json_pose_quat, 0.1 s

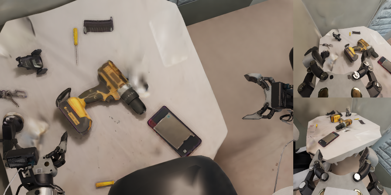R 299 -329 133, 37 91 -20, 92 -38 -1, 119. L 353 238 229, 95 -15 -29, -15 -99 3, 120. Camera 188 -1 1291, 16 -5 -99, -30 -95 0
{"right": {"position": [0.299, -0.329, 0.133], "rotation": [0.354, -0.644, -0.429, -0.525], "gripper": 0.119}, "left": {"position": [0.353, 0.238, 0.229], "rotation": [0.055, 0.802, -0.052, 0.593], "gripper": 0.120}}

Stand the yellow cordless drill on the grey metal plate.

{"right": {"rotation": [0.354, -0.645, -0.429, -0.524], "gripper": 0.120}, "left": {"position": [0.366, 0.208, 0.210], "rotation": [0.084, 0.813, -0.089, 0.569]}}
